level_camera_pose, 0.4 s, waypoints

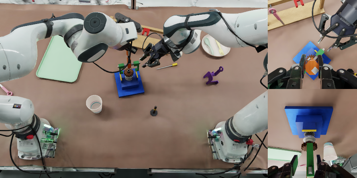R 66 891 598, -69 71 -17, 25 0 -97, 41. L -9 743 578, 28 87 41, 82 0 -57, 22. Camera 1100, 2 90 44, 100 -2 0
R516723399431571483525500403041 L498686394528587541582500443022

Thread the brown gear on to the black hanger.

L493678394528587541582500443000
